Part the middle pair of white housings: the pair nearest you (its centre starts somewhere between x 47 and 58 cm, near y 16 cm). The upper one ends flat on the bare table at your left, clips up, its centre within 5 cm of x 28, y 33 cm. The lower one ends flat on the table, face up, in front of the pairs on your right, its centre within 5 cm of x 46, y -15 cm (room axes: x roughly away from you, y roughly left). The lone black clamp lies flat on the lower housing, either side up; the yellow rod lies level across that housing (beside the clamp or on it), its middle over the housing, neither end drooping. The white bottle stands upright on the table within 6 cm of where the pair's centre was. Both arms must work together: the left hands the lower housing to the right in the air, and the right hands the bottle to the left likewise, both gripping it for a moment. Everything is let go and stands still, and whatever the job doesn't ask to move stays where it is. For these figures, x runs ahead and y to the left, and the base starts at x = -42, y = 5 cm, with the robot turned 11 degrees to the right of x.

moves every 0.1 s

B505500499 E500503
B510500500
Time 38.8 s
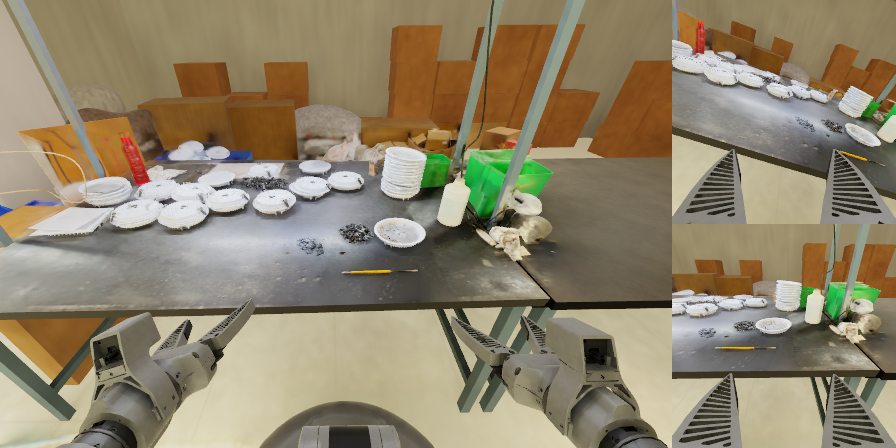C532 R570609335500540591600500501119e550564173 L445606335501536593594467512119e456565173 E500533

B515500500
B519500500
B521500500
B522500500
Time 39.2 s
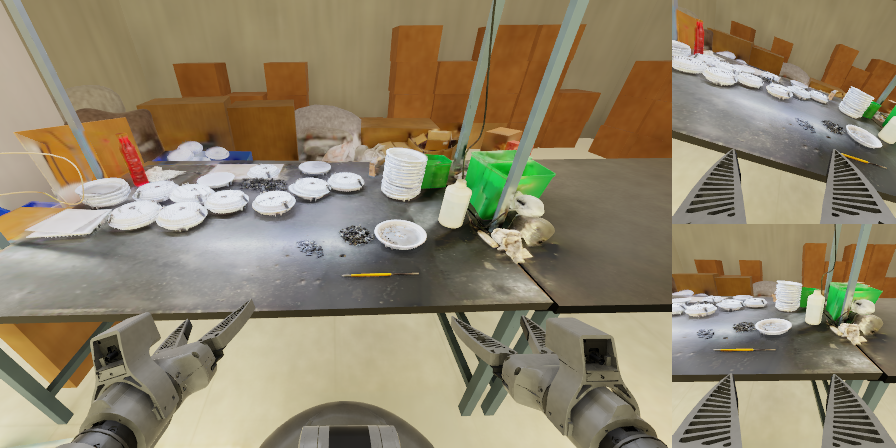C533 R571610335499540591600500501119e551564173 L446606335500536593594467512119e457565173 E500533

B522500500
B522500500
B522500500
B522500500
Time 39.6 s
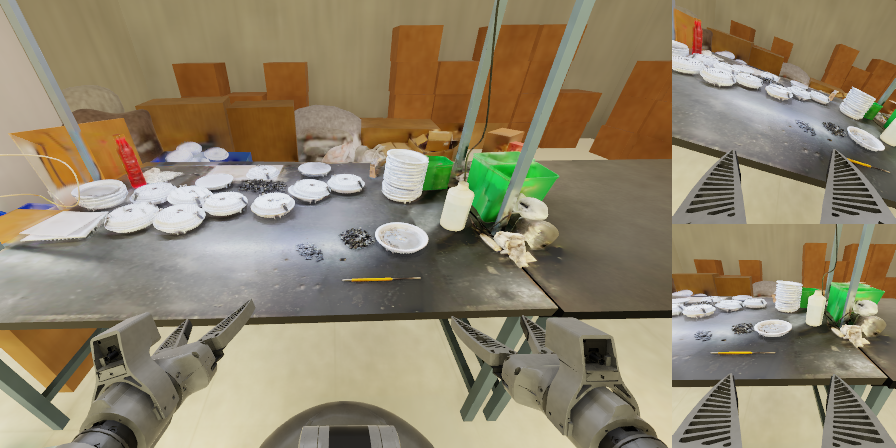C532 R567605339499540591600500501119e547559177 L442601339501536593594467512119e452560177 E500533

B522500500
B522500500
B522500500
B522500500
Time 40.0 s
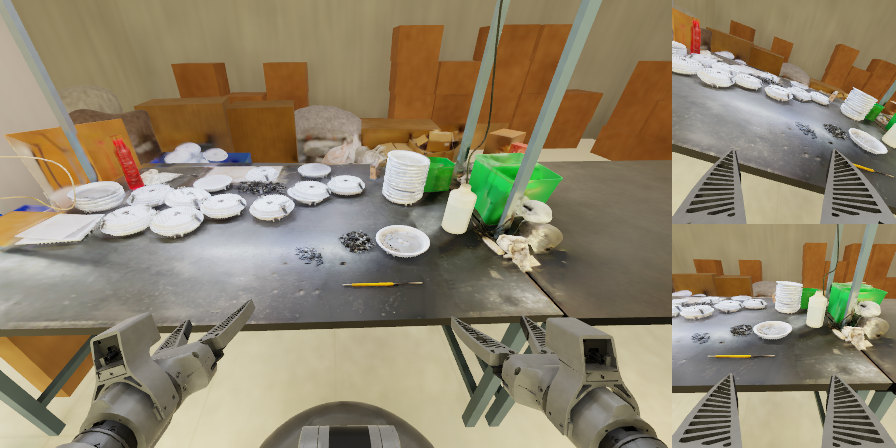C532 R572607336499540591600500501119e552562174 L446604336500536593594467512119e458563174 E500533

B522500500
B522500500
B522500500
B522500500
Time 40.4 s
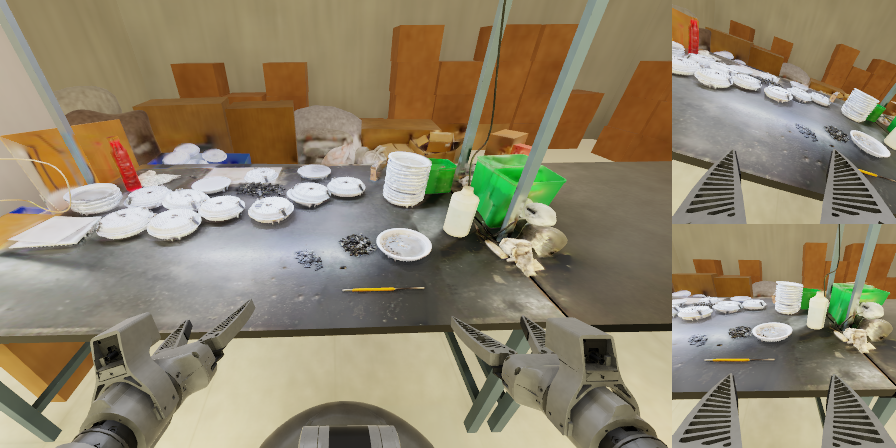C532 R567607337499540591600500501119e548561175 L442603336500536593594467512119e454562174 E500533

B522500500
B522500500
B522500500
B522500500
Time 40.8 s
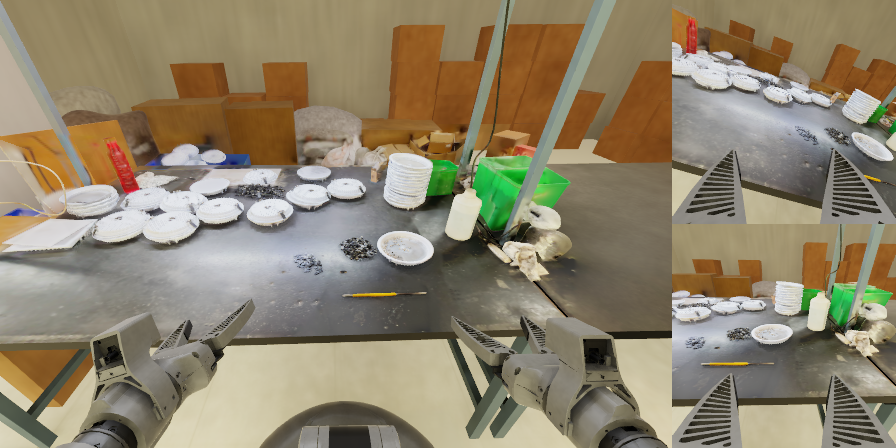C532 R571608338499540591600500501119e552562176 L446604337500536593594467512119e458564175 E500533

B522500500
B522500500
B522500500
B522500500
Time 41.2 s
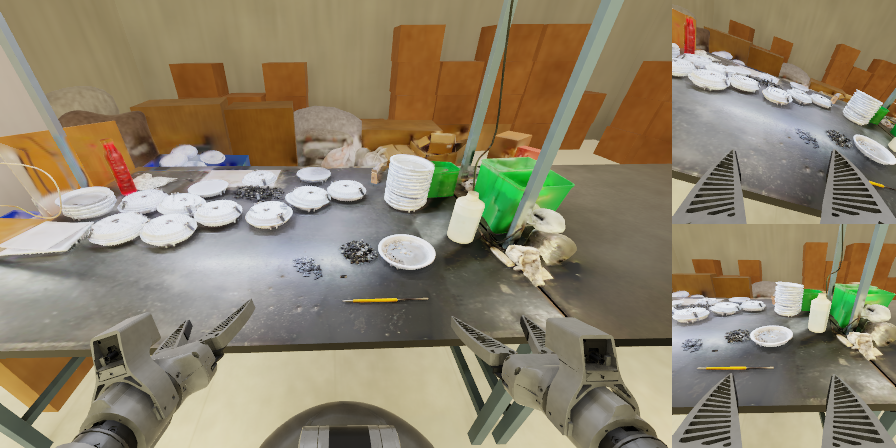C533 R569608335499540591600500501119e550562173 L444604335500536593594467512119e456563172 E500533

B522500500
B522500500
B522500500
B522500500
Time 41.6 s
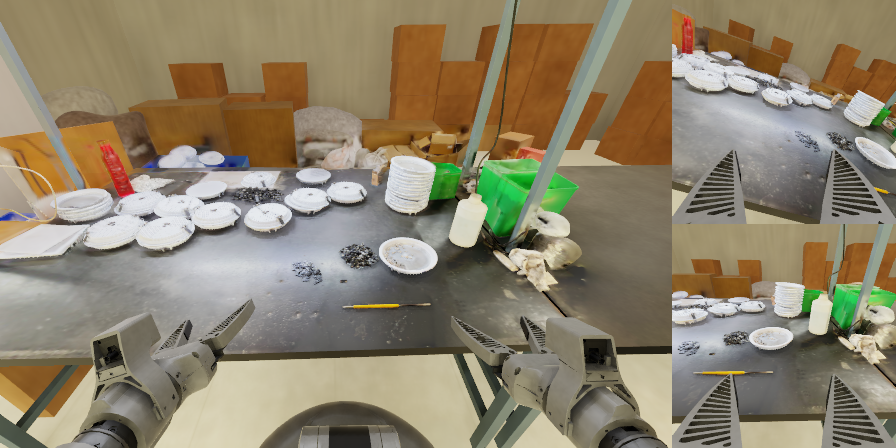C532 R568606334499540591600500501119e548560172 L442602334500536593594467512119e454561172 E500533

B522500500
B522500500
B522500500
B522500500
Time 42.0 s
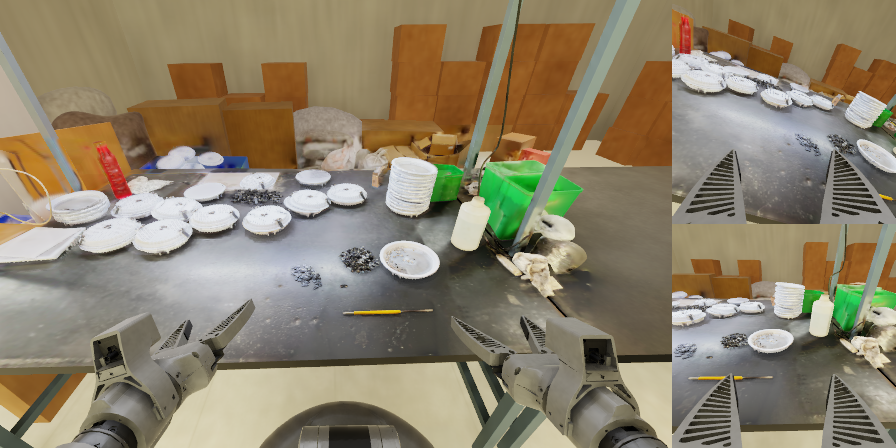C532 R573609336499540591600500501119e554563174 L448605336500536593594467512119e459564174 E500533

B522500500
B522500500
B522500500
B522500500
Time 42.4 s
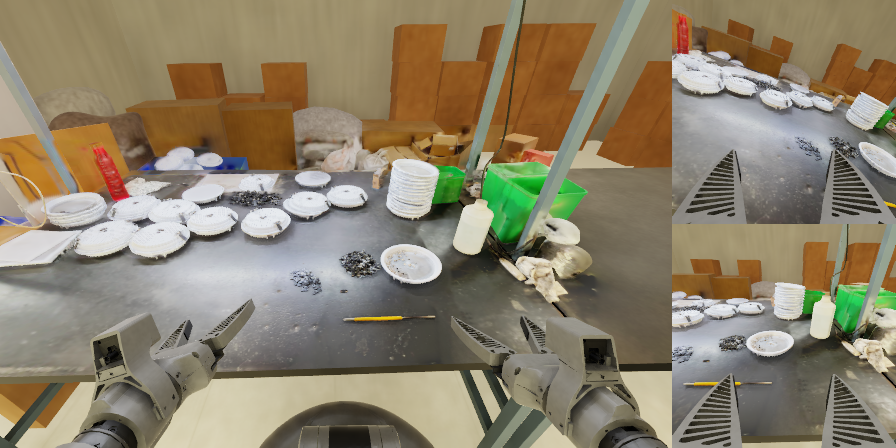C532 R572608334499540591600500501119e553563172 L447605334500536593594467512119e458564172 E500533

B522500500
B522500500
B522500500
B522500500
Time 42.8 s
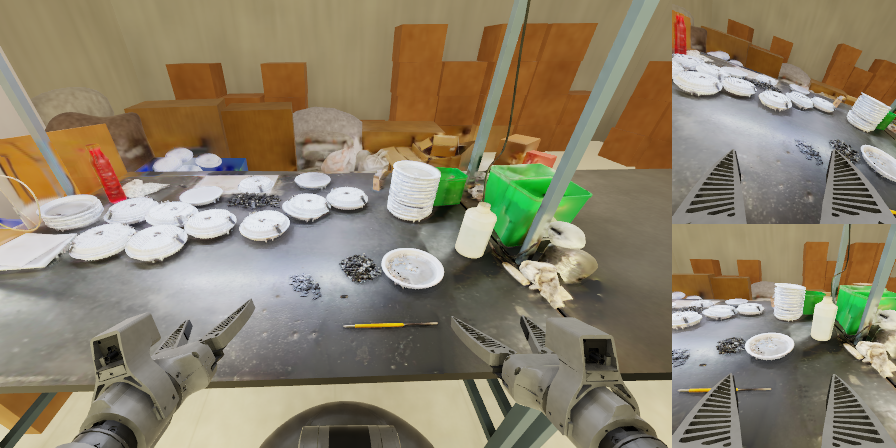C533 R572604334498540591600500502119e554558172 L447600333499536593594467513119e460559171 E500533

B522500500
B522500500
B522500500
B522500500
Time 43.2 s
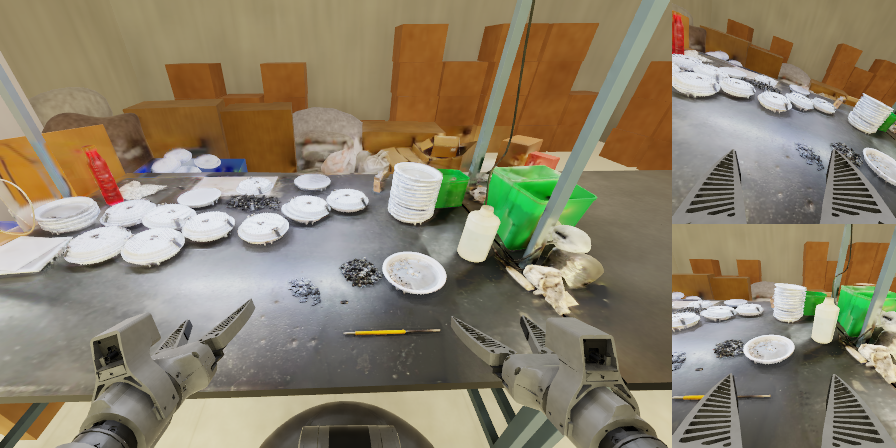C532 R570612333499540591600500501119e551567171 L445609333500536593594467512119e456568171 E500533

B522500500
B522500500
B522500500
B522500500
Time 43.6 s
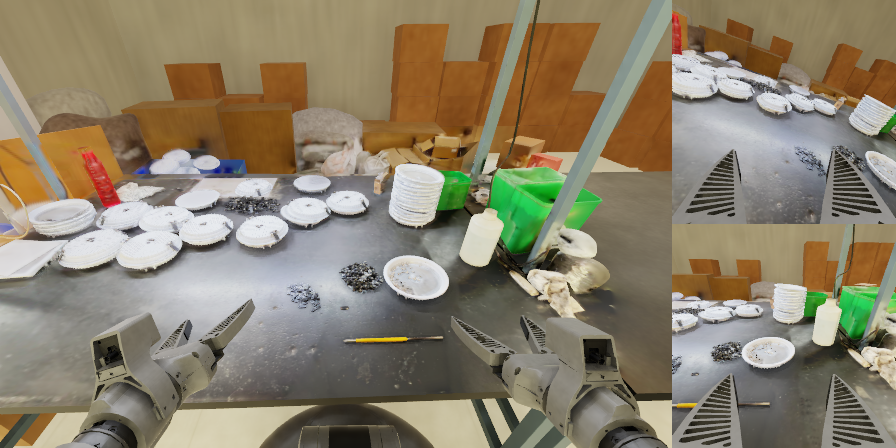C532 R572608334500540591600500500119e550563172 L446605335501536593594467511119e456564173 E500533

B522500500
B522500500
B522500500
B522500500
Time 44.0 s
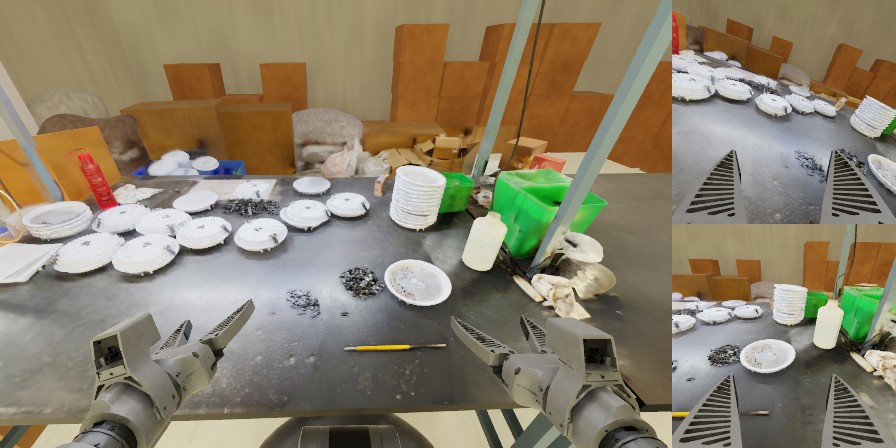C532 R567607336499540591600500501119e548561174 L442603336500536593594467513119e454562174 E500533

B522500500
B522500500
B522500500
B522500500
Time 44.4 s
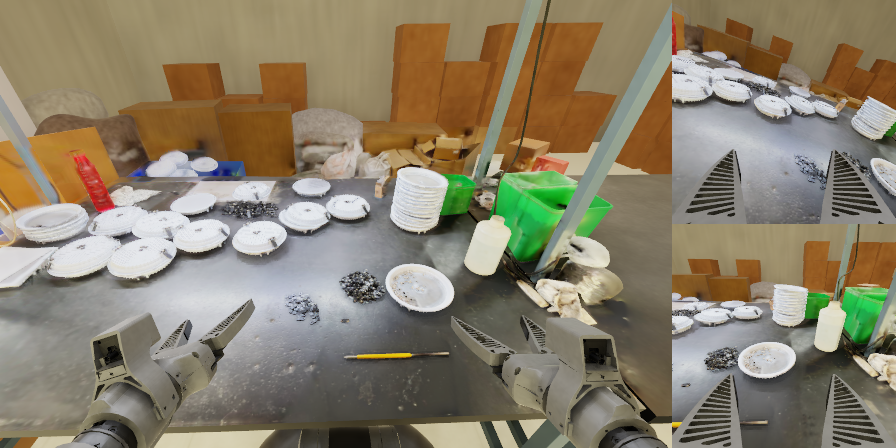C532 R571610337500540591600500501119e551564175 L446606338501536593594467512119e456565175 E500533

B522500500
B522500500
B521500500
B522500500
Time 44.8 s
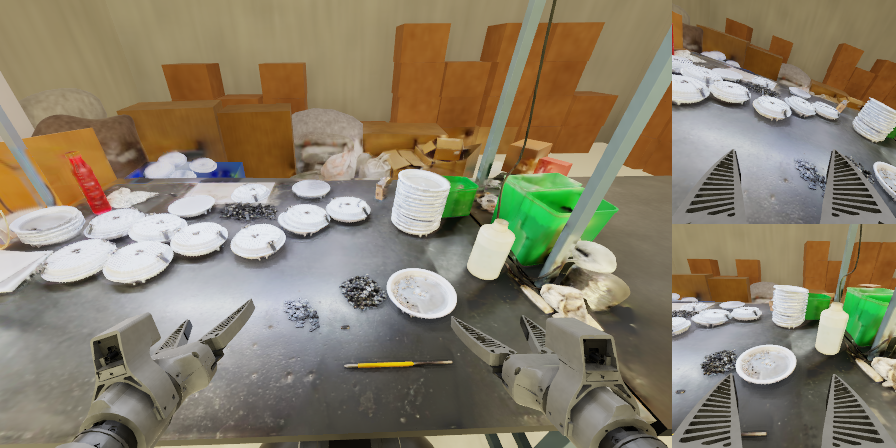C533 R570608337499540591600500502119e551563175 L445605336500536593594467513119e457564174 E500533

B522500500
B522500500
B522500500
B522500500
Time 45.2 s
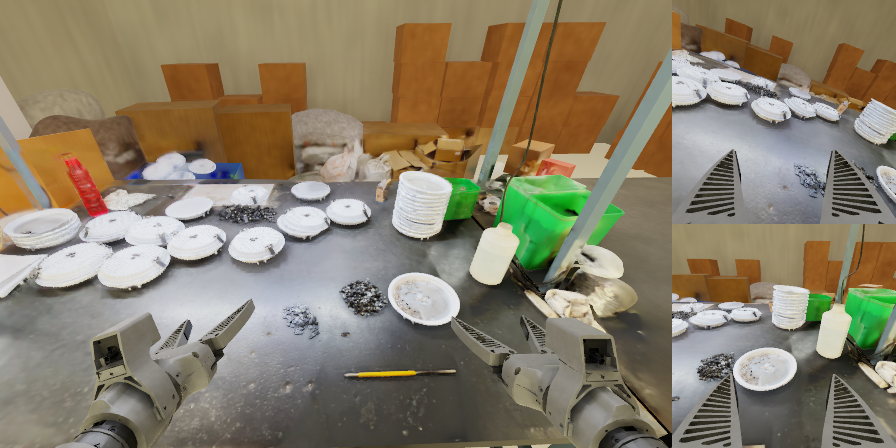C534 R574614338499540591600500502119e556568176 L449610337500536593594467513119e461569175 E500533

B522500500
B522500500
B522500500
B522500500
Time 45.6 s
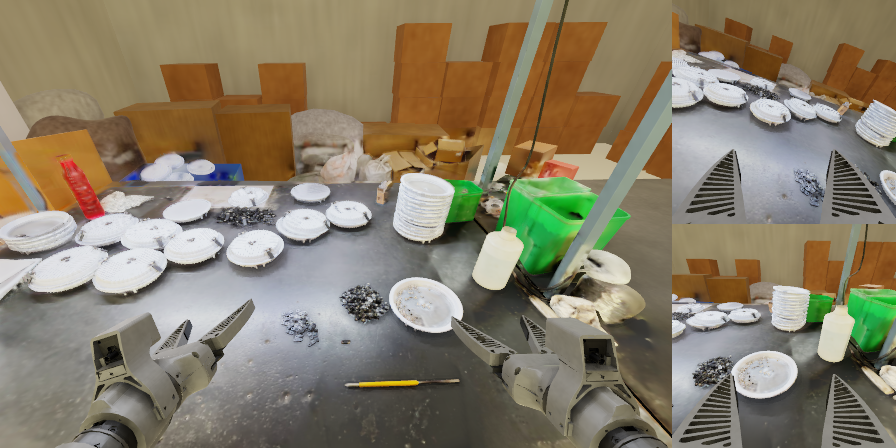C532 R570609336498540591600500502119e553563173 L445605334499536593594467514119e459565172 E500533

B522500500
B522500500
B522500500
B522500500
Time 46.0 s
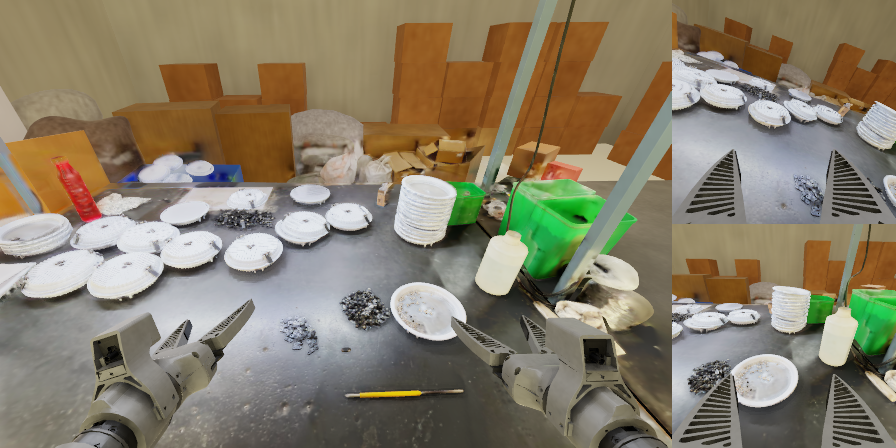C533 R571610335499540591600500501119e552564173 L446606335500536593594467512119e458565173 E500533

B522500500
B517500500
B512500500
B507500500
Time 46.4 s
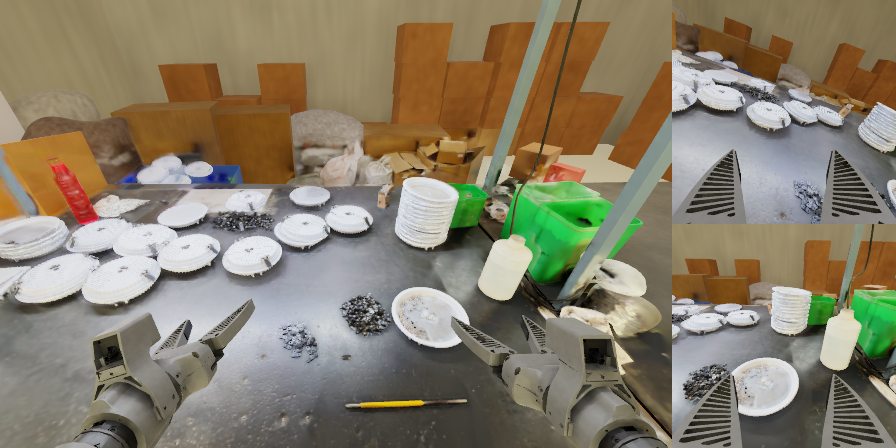C533 R571608334499540591600500501119e552562172 L446604333500536593594467512119e457564171 E500533

hold
hold
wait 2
L498500508500503504500
L495501516500505509500
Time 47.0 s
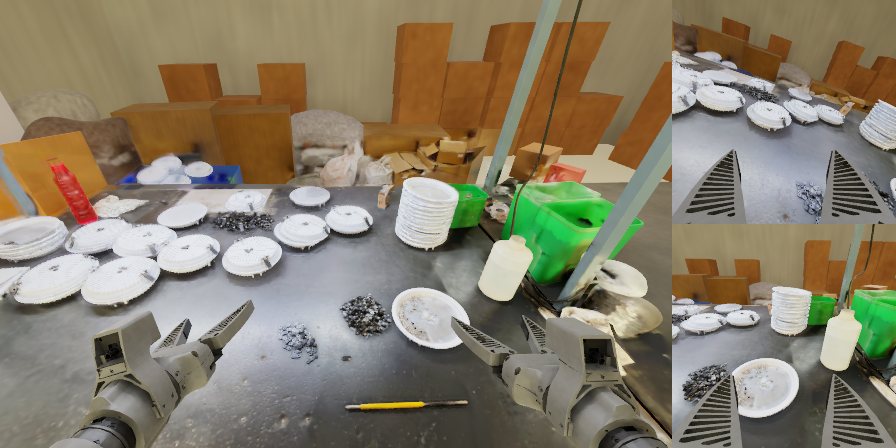C533 R571608334499540591600500501119e552562172 L445605335501537593595471511119e454567173 E500533

L494499527501509513500e453534523
L493500532502510516500e443536530
L496499536502512517500
L493500535501511517500
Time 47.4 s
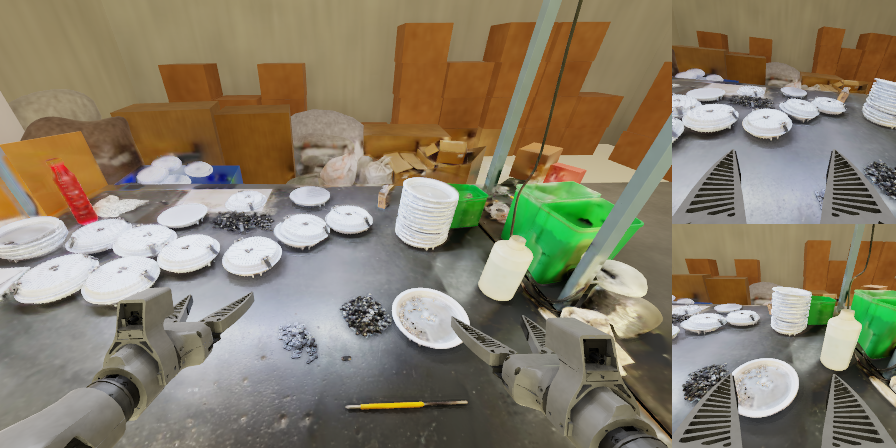C533 R571608334499540591600500501119e552562172 L441606346505537593600492497119e436579184 E500533

L493499535501511517500
L493499535502511518500
L492499535501512518500
L491500534501512518500
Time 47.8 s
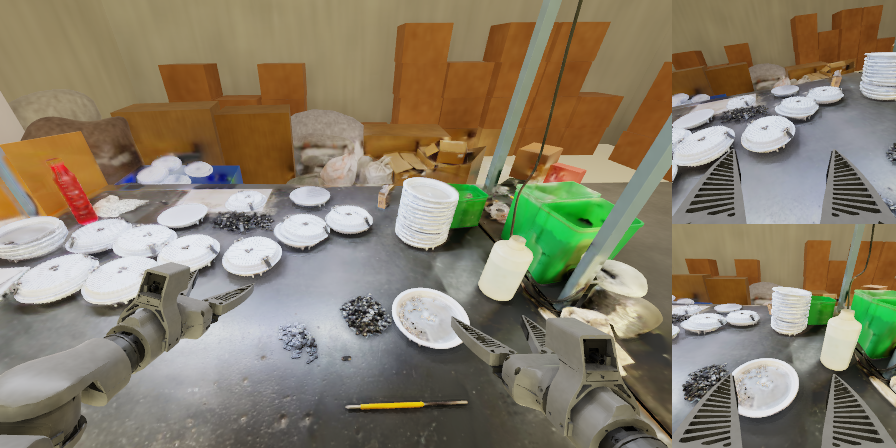C533 R571608334499540591600500501119e552562172 L438607359511538592597516482119e417584200 E500533

L490499535501511518500
L491499535501511518500
L491499535502511518500
L491500534502511517500
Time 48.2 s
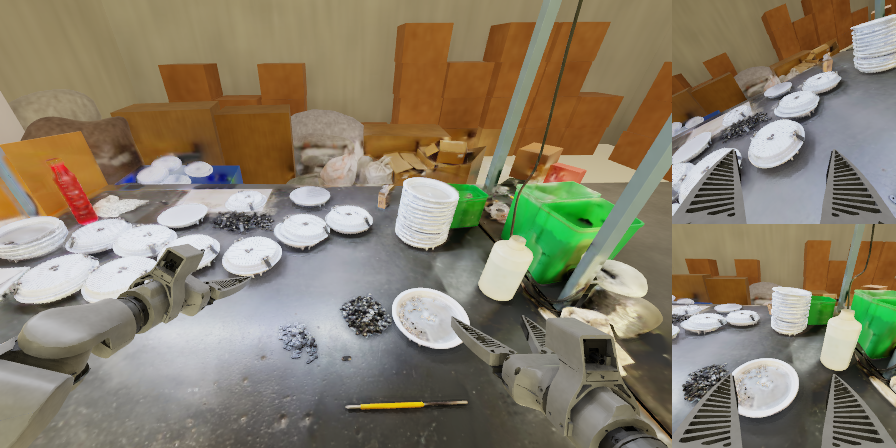C533 R571608334499540591600500501119e552562172 L433608372515540590587538469119e402581216 E500533

L491499534501511517500
L491499534501511518500
L490498535502511518500
L490499535501511518500
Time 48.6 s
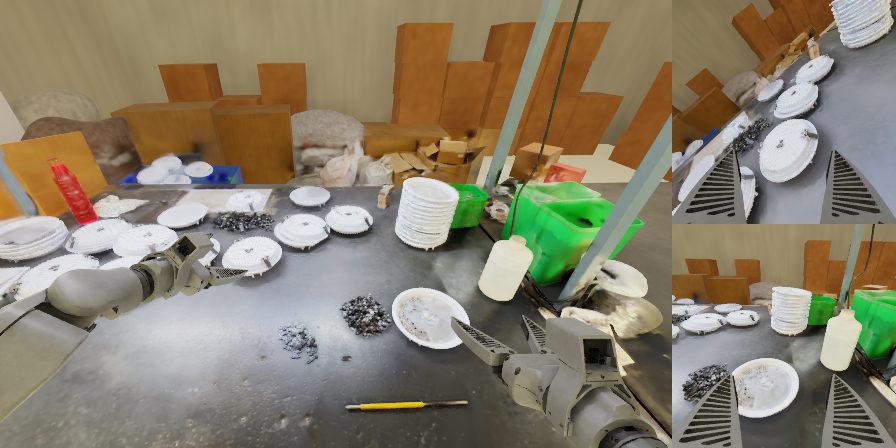C533 R571608334499540591600500501119e552562172 L430610385519544588570557457119e391573231 E500533

L489498535501511518500
L489496535502511518500
L489496535502511518500
L488497535502511518500
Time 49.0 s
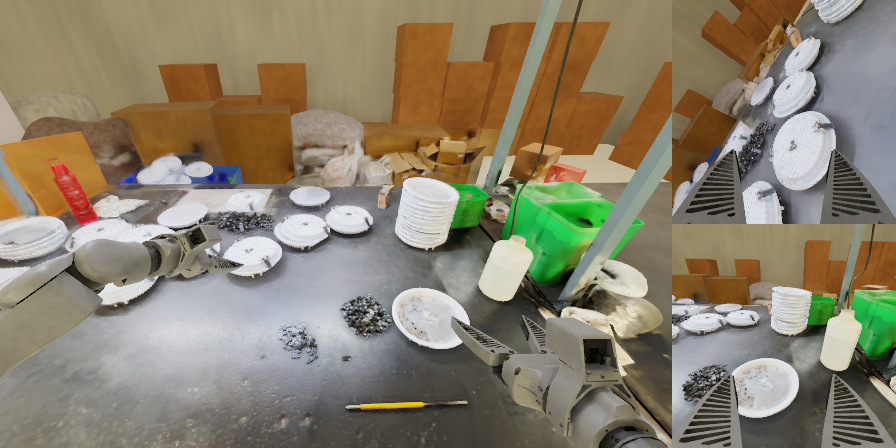C533 R571608334499540591600500501119e552562172 L426611397521548585547571448119e384563245 E500533

L487495536502511518500
L487494536502510518500
L487490535502510517500
L488489534502509515500
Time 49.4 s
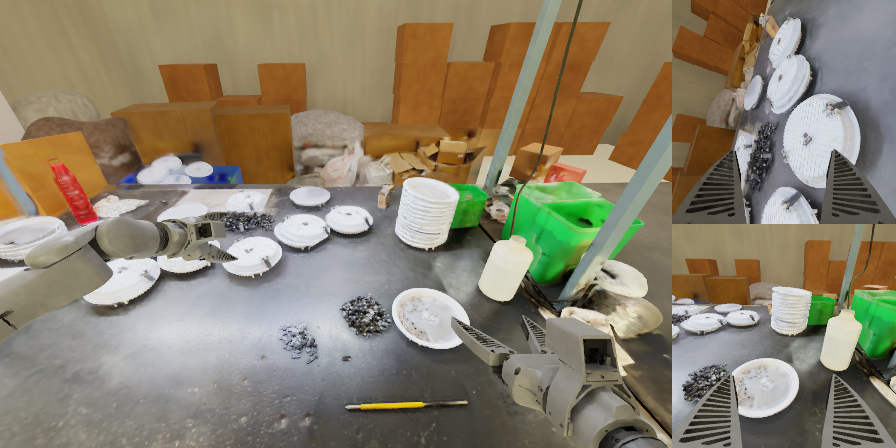C533 R571608334499540591600500501119e552562172 L422613409521553582521579443119e383555259 E500533

L489489530503508513500
L492490526503507511500
L494493520501505508500
L496494517501504507500
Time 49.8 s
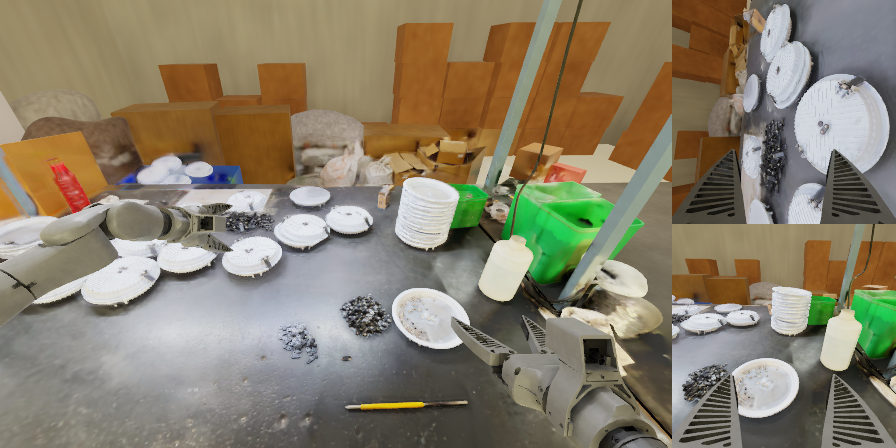C533 R571608334499540591600500501119e552562172 L419611418521555581504582443119e384553268 E500533

L497495514501504506500
L498497511501504505500
L498498509501503504500
L499499507500502503500
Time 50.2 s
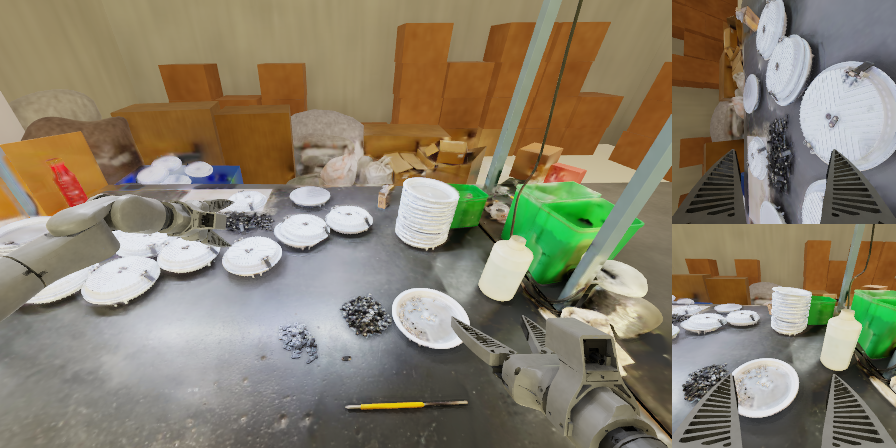C533 R571608334499540591600500501119e552562172 L418611422520555581496583444119e385552272 E500533

L499500506500502503500
L500500505500502503500
L500500504500502503500
L500500505500502502500
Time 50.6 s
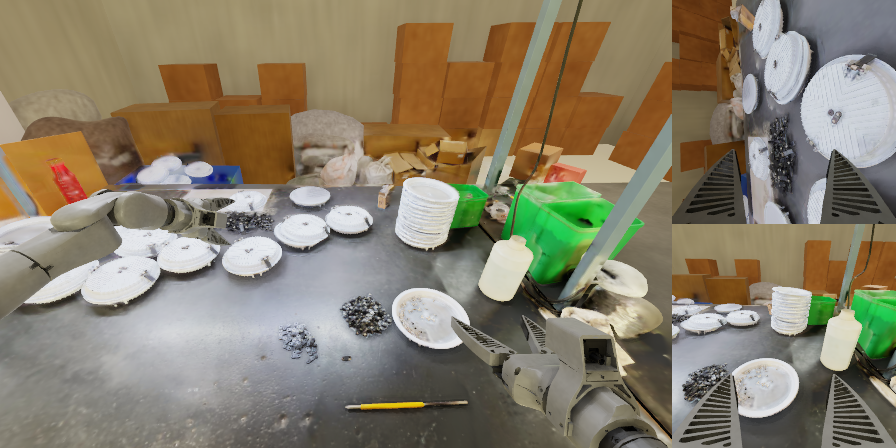C533 R571608334499540591600500501119e552562172 L417611424520556580492583444119e386551274 E500533

L499501505500502502500
L499501504500502503500
L500500502
hold
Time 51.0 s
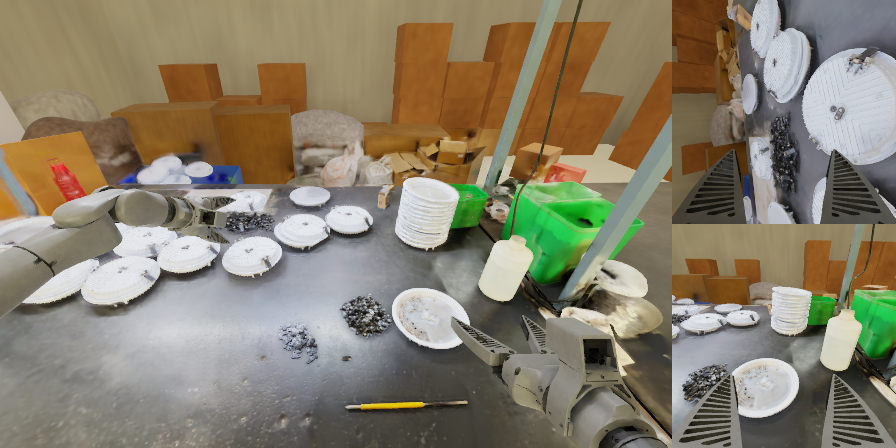C533 R571608334499540591600500501119e552562172 L416610426520556580489583445119e387551275 E500533

L501502500
L501502499
hold
hold
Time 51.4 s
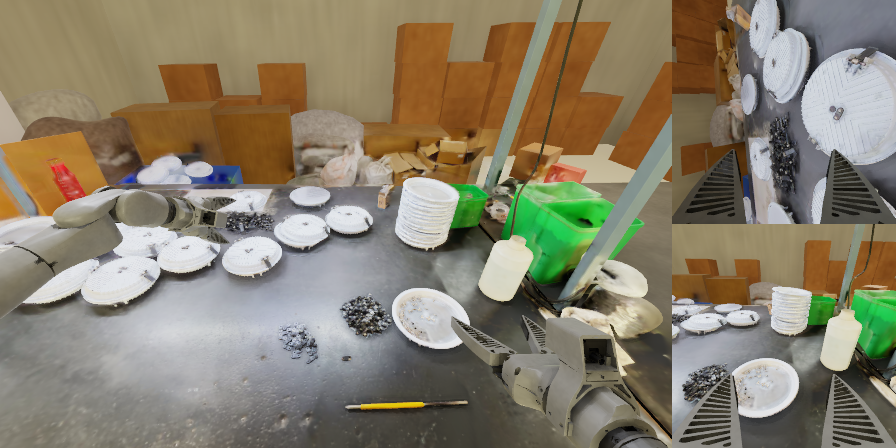C533 R571608334499540591600500501119e552562172 L417611426520557580489582444119e387551276 E500533

hold
L499502508
L498504516
L497503526
L496502532
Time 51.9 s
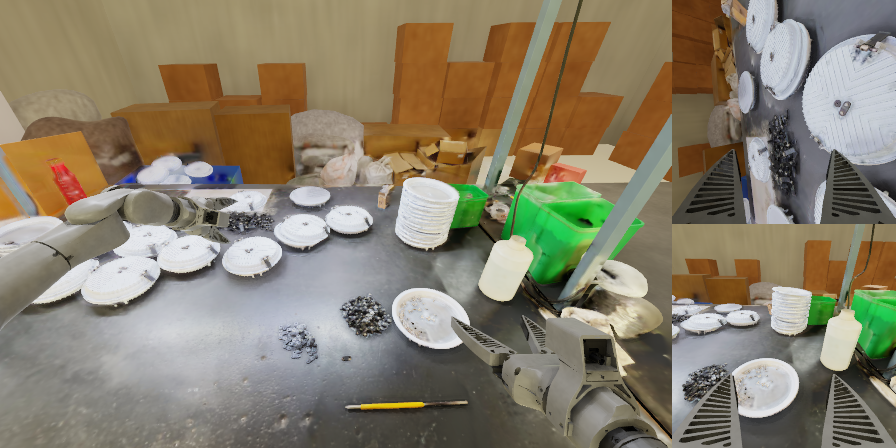C533 R571608334499540591600500501119e552562172 L415614432520558579488582444119e390552282 E500533

L496501535
L497501535
L499506526
L500512519
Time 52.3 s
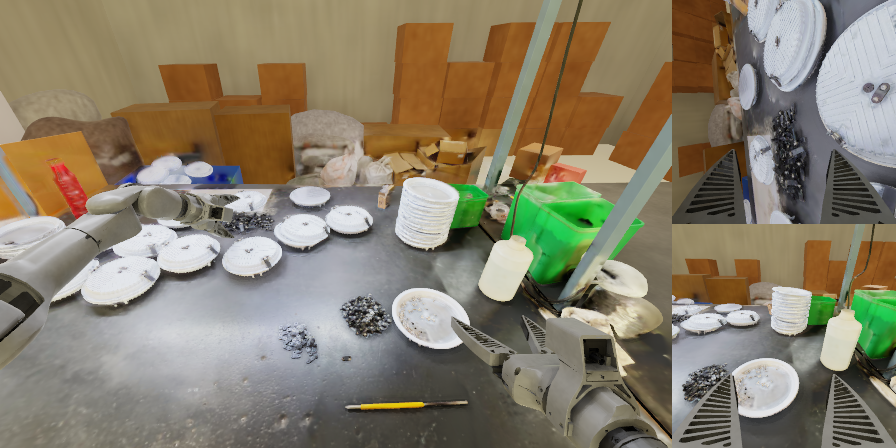C533 R571608334499540591600500501119e552562172 L413618443520557580488582444119e397551293 E500533

L501518509
L502519503
L504512497
L507505492
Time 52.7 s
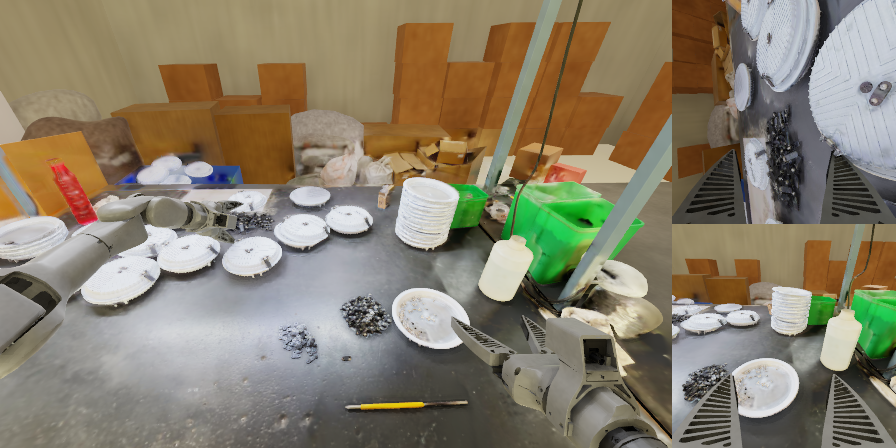C533 R571608334499540591600500501119e552562172 L415623444520557580488582445119e399553295 E500533

L507501490
L507501489
L508502489
L508502488
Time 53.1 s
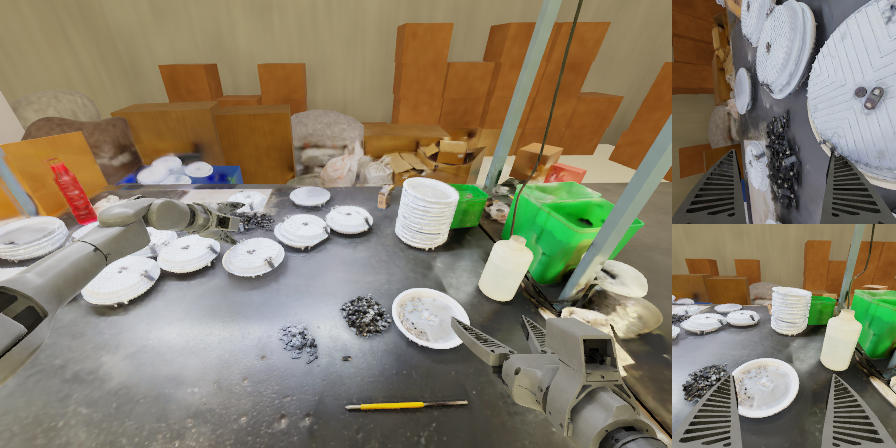C533 R571608334499540591600500501119e552562172 L418622440520556580488583445119e396555290 E500533

L508502488
L508502488
L506491491
L504479494
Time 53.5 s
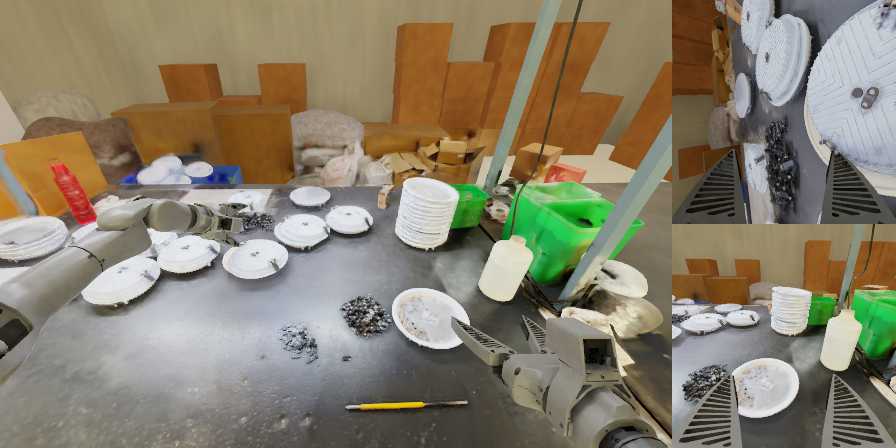C533 R571608334499540591600500501119e552562172 L421620436520557580488582444119e394556286 E500533

L505475490502498499494
L508478482503496499494
L512495471504494499485
L514506467505493500489
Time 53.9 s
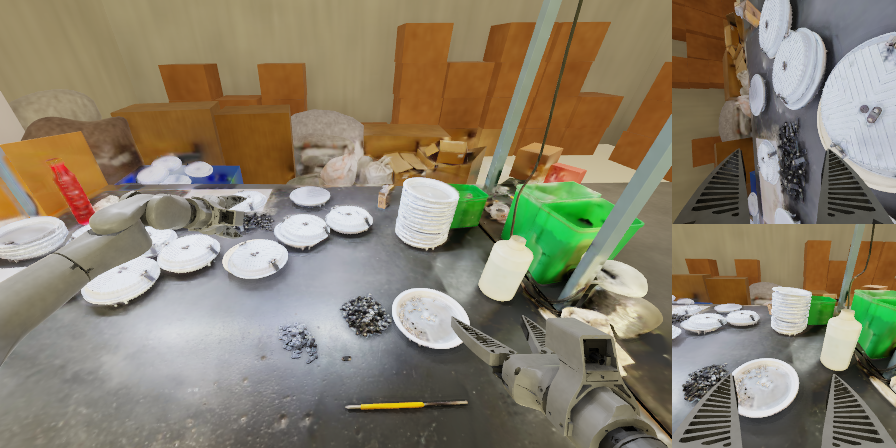C533 R571608334499540591600500501119e552562172 L424611430516551585492586449103e390558277 E500533

L515515463505494500484
L515513464505494500490
L514514464505493500483
L514512464505493499490
